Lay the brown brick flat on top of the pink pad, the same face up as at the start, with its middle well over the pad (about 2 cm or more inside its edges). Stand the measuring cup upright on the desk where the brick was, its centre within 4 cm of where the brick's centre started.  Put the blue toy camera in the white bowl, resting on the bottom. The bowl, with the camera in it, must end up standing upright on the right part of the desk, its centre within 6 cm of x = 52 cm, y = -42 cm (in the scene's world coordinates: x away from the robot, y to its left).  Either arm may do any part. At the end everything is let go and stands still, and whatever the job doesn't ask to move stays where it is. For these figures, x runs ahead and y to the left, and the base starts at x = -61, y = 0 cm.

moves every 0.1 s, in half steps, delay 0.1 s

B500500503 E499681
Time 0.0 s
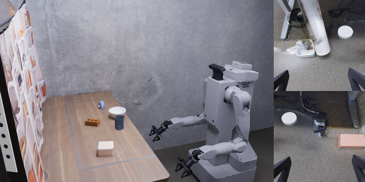C520 R535828791424562481467488594089e681797832 L582829653429561465466513593089e721797713 E500522

R500498494 L501506503 E500681
R498498493 L501506504 E500640
R499498496 L501506503 E500565
L501506503 E500514
L499504502
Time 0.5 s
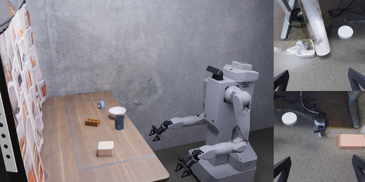C520 R535828791424562481467488594089e681796832 L582829653429561465466513593089e721796713 E500554

L500504500
R498486499e498486499 L500488500e500486500
R498472499e498472499 L500474500e500472500
R500460500e500460500 L500460500e500460500
R500456500e500454500 L500454500e500454500
R500456500e500454500 L500454500e500454500
R500454500e500454500 L500454500e500454500
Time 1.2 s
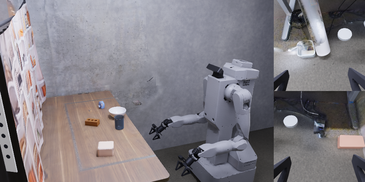C520 R535823791424562481467488594089e681791832 L582824653429561465466513593089e721791713 E500554

R500454500e500454500 L500454500e500454500
R500454500e500454500 L500454500e500454500
R500454500e500452500 L500452500e500452500
R501454498e500452500 L500452500e500452500
R500454500e500452500 L500452500e500452500
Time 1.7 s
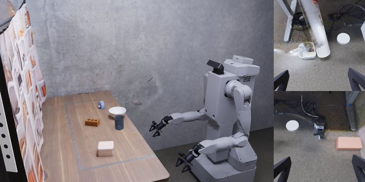C520 R535814791424562481467488594089e681782832 L582815653429561465466513593089e721782713 E500554

R500454500e500454500 L500452500e500454500
R500454500e500454500 L500454500e500454500
R500456500e500454500 L500454500e500454500
R500454500e500454500 L500454500e500454500
R500454500e500452500 L500454500e500452500
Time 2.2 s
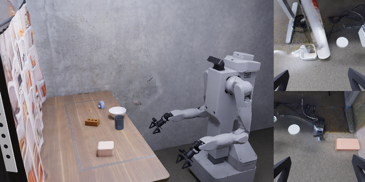C520 R535805791424562481467488594089e681774832 L582806653429561465466513593089e721774713 E500554

R500454500e500452500 L500454500e500452500
R500454500e500452500 L500452500e500452500
R500454500e500454500 L500452500e500454500
R500454500e500454500 L500452500e500454500
R500454500e500454500 L500454500e500454500
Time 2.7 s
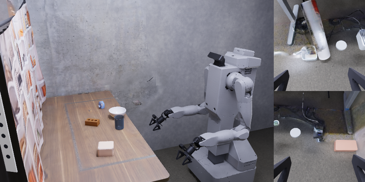C520 R535796791424562481467488594089e681765832 L582797653429561465466513593089e721765713 E500554

R500454500e500454500 L500454500e500454500
R500454500e500452500 L502454501e500454500
R500454500e500452500 L500454500e500452500
R500454500e500452500 L499454502e500452500
R500454500e500454500 L500454500e500454500
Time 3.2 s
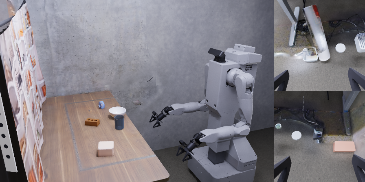C520 R535788791424562481467488594089e681756832 L582789653429561465466513593089e721756713 E500554

R500454500e500454500 L500454500e500454500
R500454500e500454500 L500454500e500454500
R500454500e500452500 L500454500e500452500
R500452500e500452500 L500454500e500452500
R500452500e500452500 L500452500e500452500
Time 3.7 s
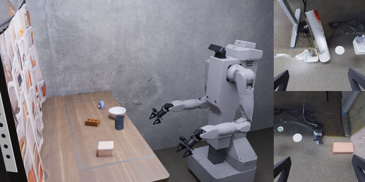C520 R535779791424562481467488594089e681747832 L582780653429561465466513593089e721747713 E500554

R500452500e500454500 L500452500e500454500
R500454500e500454500 L500454500e500454500
R500454500e500454500 L500454500e500454500
R500454500e500454500 L500454500e500454500
R500454500e500454500 L500454500e500454500
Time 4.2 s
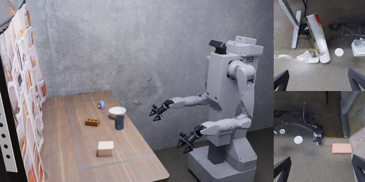C520 R535770791424562481467488594089e681739832 L582771653429561465466513593089e721739713 E500554

R500454500e500452500 L500454500e500452500
R500454500e500452500 L502454501e500452500
R500452500e500452500 L500454500e500452500
R500452500e500454500 L500454500e500454500
R500454500e500454500 L500454500e500454500
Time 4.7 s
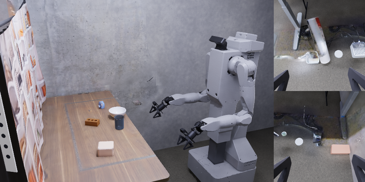C520 R535761791424562481467488594089e681730832 L582762653429561465466513593089e721730713 E500554

R500454500e500454500 L500454500e500454500
R500454500e500452500 L500454500e500454500
R500452500e500452500 L500452500e500452500
R500454500e500452500 L500452500e500452500
R500454500e500454500 L500452500e500454500
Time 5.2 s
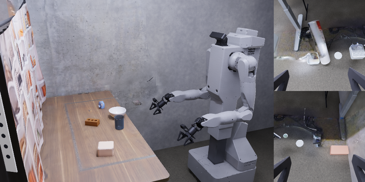C520 R535753791424562481467488594089e681721832 L582754653429561465466513593089e721721713 E500554

R500454500e500454500 L500454500e500454500
R500454500e500454500 L500456500e500454500
R500452500e500452500 L500454500e500452500
R500452500e500452500 L500452500e500452500
R500454500e500454500 L500452500e500454500
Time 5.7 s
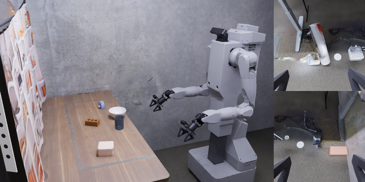C520 R535744791424562481467488594089e681712832 L582745653429561465466513593089e721712713 E500554

R500454500e500454500 L500452500e500454500
R500454500e500454500 L500454500e500454500
R500452500e500452500 L500454500e500452500
R500452500e500452500 L500454500e500452500
R500452500e500454500 L500454500e500454500
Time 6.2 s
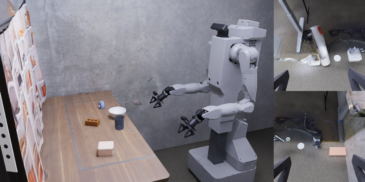C520 R535735791424562481467488594089e681704832 L582736653429561465466513593089e721704713 E500554

R500454500e500454500 L500454500e500454500
R500466500e500466500 L500466500e500466500
R500480500e500478500 L500480500e500478500
R500492500e500490500 L500492500e500490500
R500496500e500494500 Le500494500
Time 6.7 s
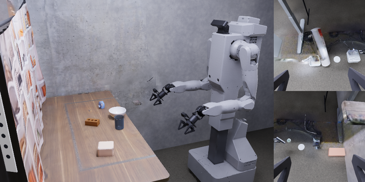C520 R535729791424562481467488594089e681697832 L582730653429561465466513593089e722698713 E500554

R500496500e500494500 Le502494501
R500496500e500494500 Le500494500
hold
hold
hold
hold
R500496500 L500496500
hold
R500496500
hold
hold
R500496500
hold
hold
hold
hold
hold
hold
R500496500 L500496500
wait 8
R504478506498498499500 L505478504502504501500
R507462511499494497500 L509460505503506499500
R510432519497490497500 L514428507504510499500
R515416531499488496500 L518412509505514498500
R516404538499486496500 L522402510505516498500
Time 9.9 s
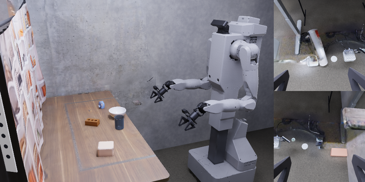C520 R537720791426563475462491592089e680697837 L583721655427563471471510595089e724697709 E500554

R517400536498484495500 L523398506505514498500
R515400535498484495500 L523396508505514498500
R515400535499486496500 L521398512506516496500
R518400540502484494500e408382743 L526392511505520493500e565384226
R525388543501480490500e398352759 L535374510506522489500e559352205
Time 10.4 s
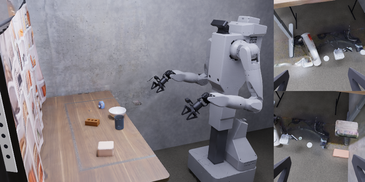C520 R540699797431564465452496588089e674692856 L587702658425564482481505598089e729693694 E500554

R533370545502478488500e392324765 L541354515508526488500e552326196
R536352553503476486500e387296768 L546334520509530486500e544298189
R538356549503476486500e394294747 L550344522509528486500e538296212
R540364544503476484500e401294726 L551354522508528484500e533298238
R538384537503478486500e416316691 L550376522506524483500e528318277
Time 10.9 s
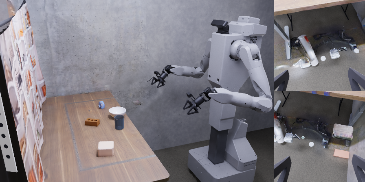C520 R541688802435565460447498585089e665680879 L589689658424564490488502599089e734683669 E500554

R534404529505482487500e430340656 L544398520505520485500e521340314
R528422523506486489500e444366622 L541418517503516486500e516364351
R522440516505488491500e455394590 L534438512500512487500e513390386
R515458512504492495500e470424561 L525456507500508489500e509418420
R507476509e484456533 L515470501498506495500e504448453
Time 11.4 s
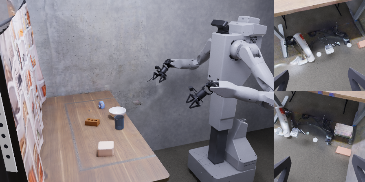C520 R545677805442569456440501580089e657664897 L593678661427569498496499600089e737667649 E500554

R500492506 L503484497
L500496500
L501500504
hold
hold
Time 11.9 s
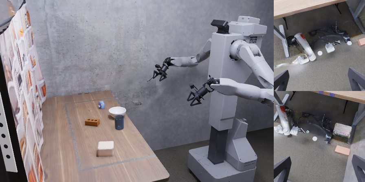C520 R546675805443569456439500579089e655659901 L594675661428569498498502600089e737662643 E500554

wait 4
B505500500
B510500500
B515501500
B518501500
R500496500 L500496500 B520501500
L500496500 B520502500
B520502500
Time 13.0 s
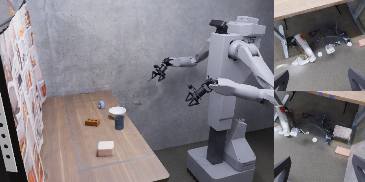C520 R542675804443569456439500579089e652659899 L590675660428569498498501600089e734662642 E500554

B521502500
B521502500
B521502500
B521503500
B520503500
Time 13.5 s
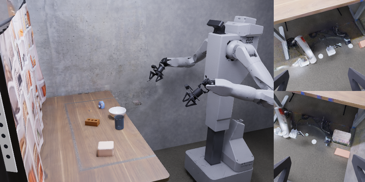C520 R536675802443569456439500579089e646659897 L584675657428569498498501600089e728662640 E500554

B520503500
B520502500
B520502500
B521502500
B521502500
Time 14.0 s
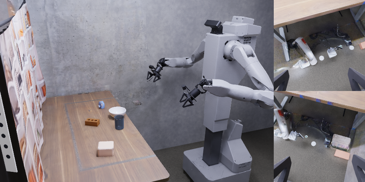C520 R530675799443569456439500579089e640659894 L579675655428569498498501600089e722662637 E500554

B521502500
B521502500
B520502500
B520502500
B520503500
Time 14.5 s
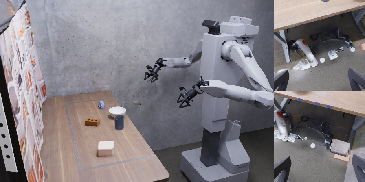C520 R524675796443569456439500579089e634659892 L573675652428569498498501600089e716662634 E500554

B520503500
B521503500
B521502500
B521502500
B521502500
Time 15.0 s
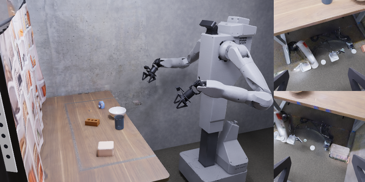C520 R519675794443569456439500579089e628659889 L567675650428569498498501600089e710662632 E500554

B520502500
B520502500
B520502500
B520502500
B521503500
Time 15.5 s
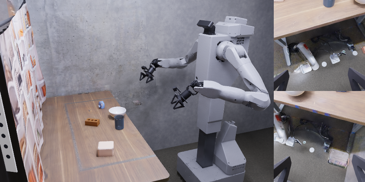C520 R513675791443569456439500579089e623659887 L561675647428569498498501600089e704662629 E500554

B521503500
B521503500
B520502500
B520502500
B520502500
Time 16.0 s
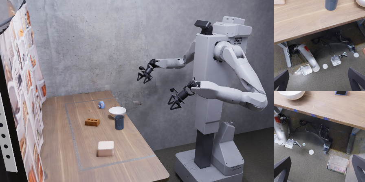C520 R507675789443569456439500579089e617659884 L555675644428569498498501600089e699662627 E500554

B520502500
B521502500
B521502500
B521502500
B521503500
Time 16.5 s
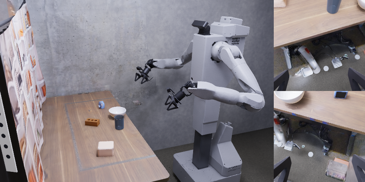C520 R501675786443569456439500579089e611659882 L549675642428569498498501600089e693662624 E500554

B520503500
B520503500
B520502500
B520502500
B521502500
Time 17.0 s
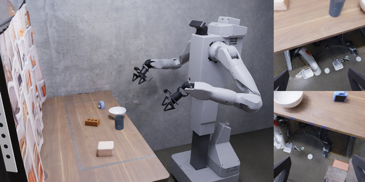C520 R495675784443569456439500579089e605659879 L544675639428569498498501600089e687662622 E500554

B521502500
B521502500
B521502500
B520502500
B520502500
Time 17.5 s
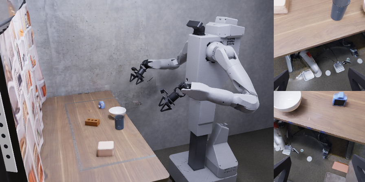C520 R489675781443569456439500579089e599659877 L538675637428569498498501600089e681662619 E500554

B520503500
B520503500
B521503500
B521502500
B521502500
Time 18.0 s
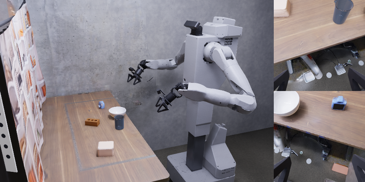C520 R484675779443569456439500579089e594659874 L532675634428569498498501600089e675662617 E500554

B521502500
B520502500
B520502500
B520502500
B520502500
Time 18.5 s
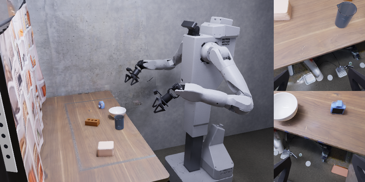C520 R478675776443569456439500579089e588659871 L526675632428569498498501600089e669662614 E500554

B520503500
B521503500
B521503500
B521502500
B521502500
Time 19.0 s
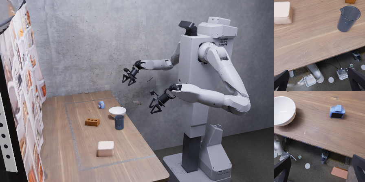C520 R472675774443569456439500579089e582659869 L520675629428569498498501600089e664662612 E500554

B520502500
B520502500
B520502500
B520502500
B521502500
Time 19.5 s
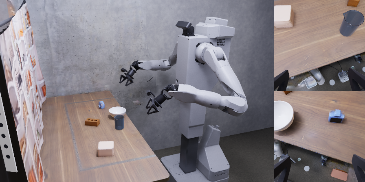C520 R466675771443569456439500579089e576659866 L515675627428569498498501600089e658662609 E500554

B521502500
B521503500
B521503500
B520503500
B520502500
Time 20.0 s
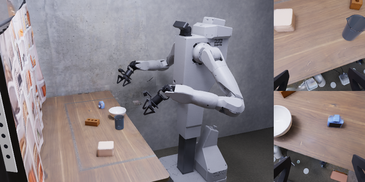C520 R460675769443569456439500579089e570659864 L509675624428569498498501600089e652662607 E500554

B520502500
B520502500
B521502500
B521502500
B521502500
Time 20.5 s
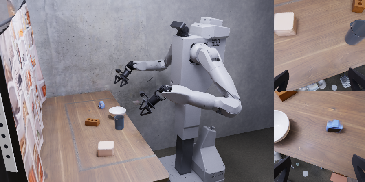C520 R455675766443569456439500579089e564659861 L503675622428569498498501600089e646662604 E500554

B521502500
B520502500
B520503500
B520503500
B520503500
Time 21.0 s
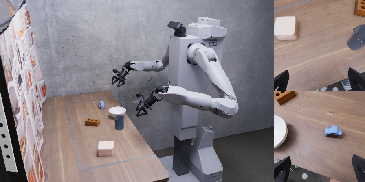C520 R449675764443569456439500579089e558659859 L497675619428569498498501600089e640662602 E500554

B521502500
B521502500
B521502500
B520502500
B520502500
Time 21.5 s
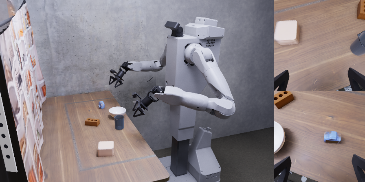C520 R443675761443569456439500579089e553659856 L491675617428569498498501600089e635662599 E500554

B520502500
B520502500
B521503500
B521503500
B521503500
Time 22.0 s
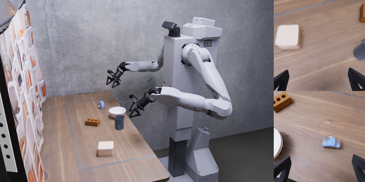C520 R437675759443569456439500579089e547659854 L485675614428569498498501600089e629662597 E500554

B521502500
B520502500
B520502500
B520502500
B520502500
